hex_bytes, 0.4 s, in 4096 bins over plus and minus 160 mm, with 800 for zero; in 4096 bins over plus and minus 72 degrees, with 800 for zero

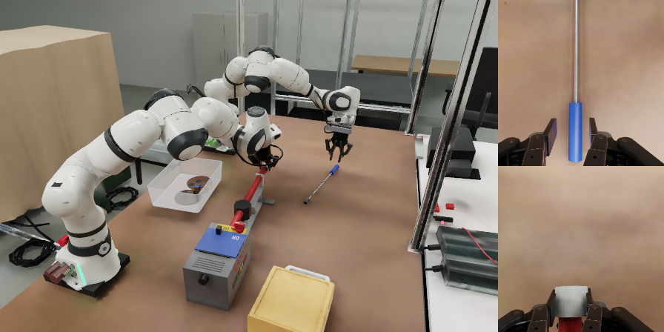R 75 766 1424, 14 87 47, 96 0 -29, 38. L 437 812 1602, -17 95 -26, -84 0 54, 42. Camera 890, 0 47 88, 100 0 0

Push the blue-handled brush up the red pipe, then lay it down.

7BB7F57E2800800800FF280080080080080080088F
